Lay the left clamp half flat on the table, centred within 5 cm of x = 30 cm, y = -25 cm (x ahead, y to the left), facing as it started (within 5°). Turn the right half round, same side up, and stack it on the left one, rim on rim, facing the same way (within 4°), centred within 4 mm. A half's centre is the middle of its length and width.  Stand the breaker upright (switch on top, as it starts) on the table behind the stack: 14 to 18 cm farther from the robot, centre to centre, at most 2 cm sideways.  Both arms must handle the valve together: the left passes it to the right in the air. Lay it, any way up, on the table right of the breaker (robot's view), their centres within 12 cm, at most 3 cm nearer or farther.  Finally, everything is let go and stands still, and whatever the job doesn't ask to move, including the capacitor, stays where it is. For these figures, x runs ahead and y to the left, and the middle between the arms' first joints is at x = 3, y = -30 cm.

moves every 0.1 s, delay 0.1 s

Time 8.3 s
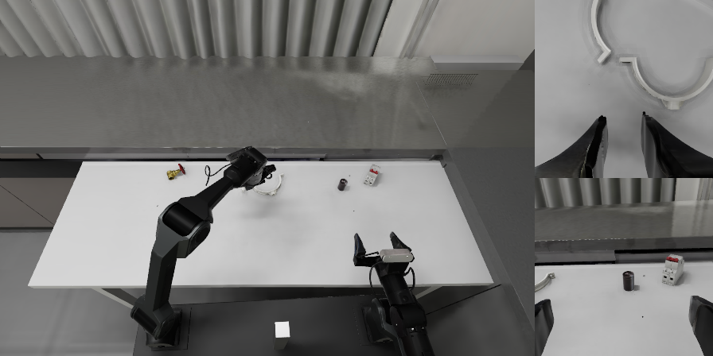C555 R575693335493516599600506506097 L483710392493596529591494541034

L477528546498503499527
L475528545499503499519
L478522537499503499518
L483515529500502498509
L492505517501502498505
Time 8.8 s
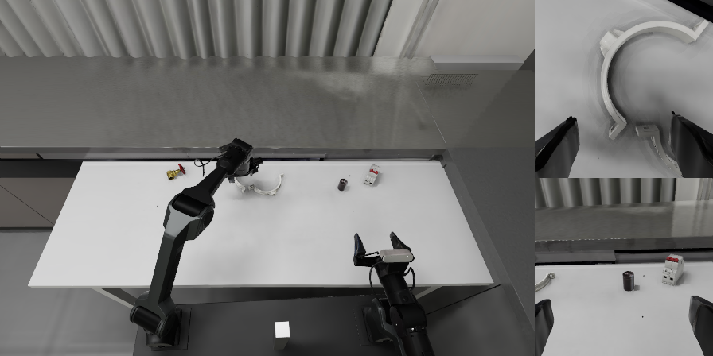C555 R575693335493516598600506506097 L472723408492596525592497540069

L499498509
L502494505
L504493504502501498500
L504494503
L504494503
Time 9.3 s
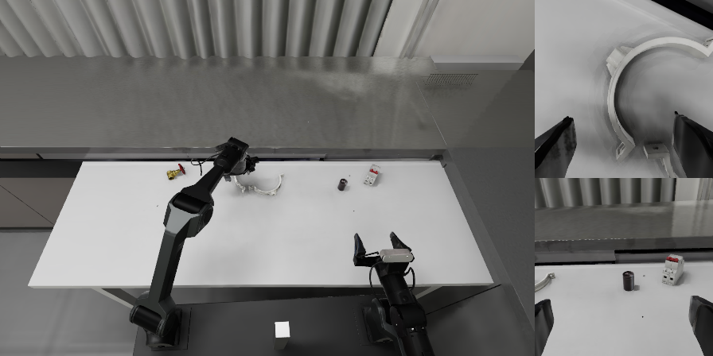C555 R575693335493516598600506506097 L471724409493596525592496540070

L503494503
L503495503
L501496502
L501497501
hold
hold
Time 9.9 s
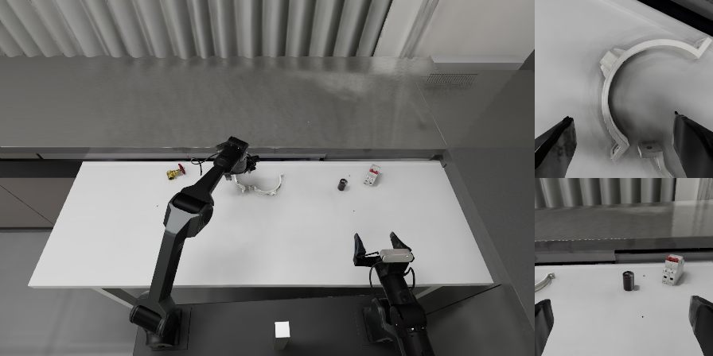C555 R575693335493516598600506506097 L471723410494596526592495539070

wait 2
L497503502499502501490
L495508504499505502490
L491517507498509504477
L487528508497511507481
L488535506497508506488
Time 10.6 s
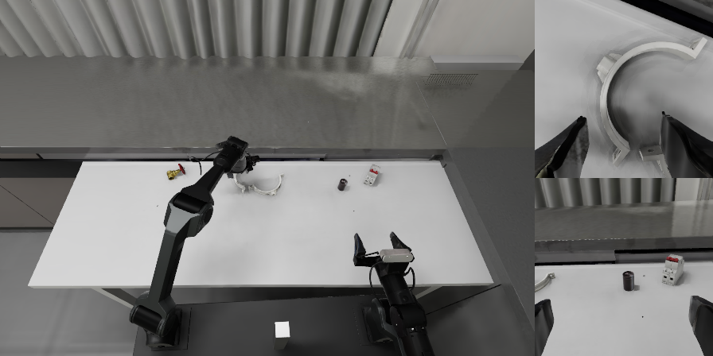C555 R575693335493516598600506506097 L470725412494596526595497531043

L491536504498505504500
L494527502499502502500
L494521500
L494514499499500502493
L494511498498500502493
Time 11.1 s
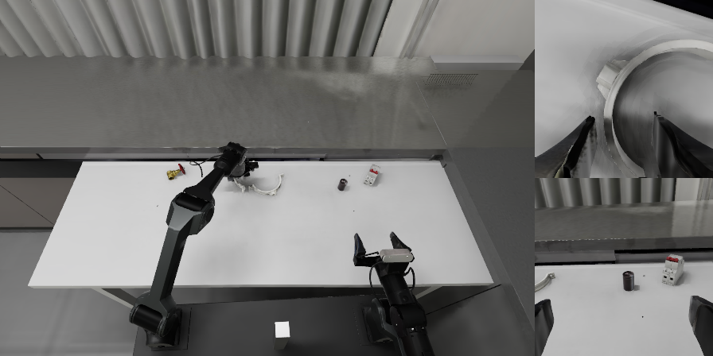C555 R575693335493516598600506506097 L469733413494596526596498527037

L494509498498500503489
L494509498498500503492
L495508498498500502487
L495507498499500502491
L495506498499500502488
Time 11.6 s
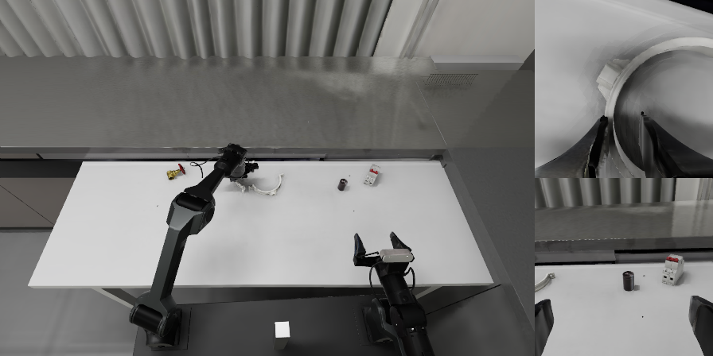C555 R575693335493516598600506506097 L469735413494596525596499527019

L496505499499500502492
L498504499499500501492
L499503499
L500500499500500500492
L500500499500500500493
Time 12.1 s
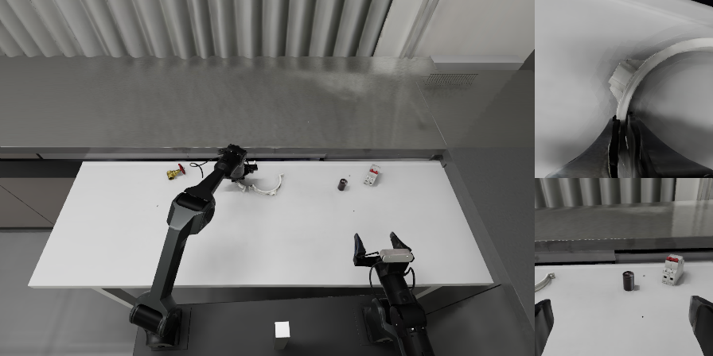C555 R575693335493516598600506506097 L468736412492597525596501527007

L500500500500500500494
L500500500500500500494
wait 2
L501486500502500499494
L502472500503501499494
L509448494506501497494
L517428488508500496494
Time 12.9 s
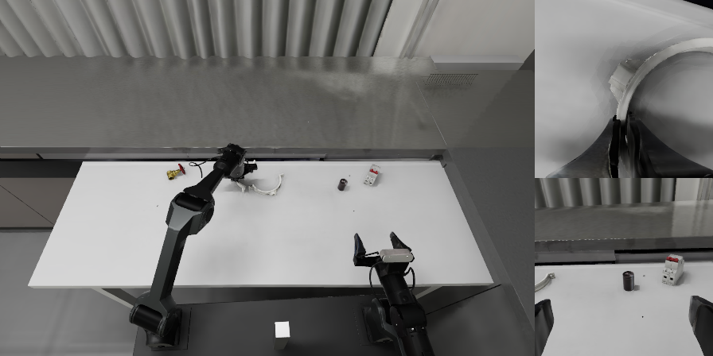C555 R575693335493516598600506506097 L468730412493596526596500527007

L528428470506498495494
L540437455504497495494
L545458439500495496494
L544473431498494496494
L538486426496493498494
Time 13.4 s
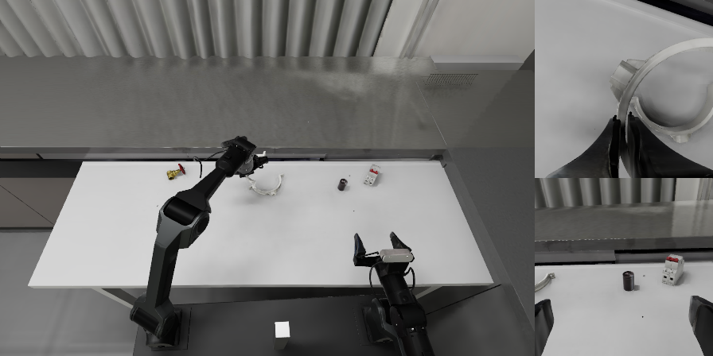C555 R575693335493516598600506506097 L483706394497595531595494530007

L533493423496492499494
L525498420496492500494
L519501418496491501494
L510507419497491502494
L503512420497491503494
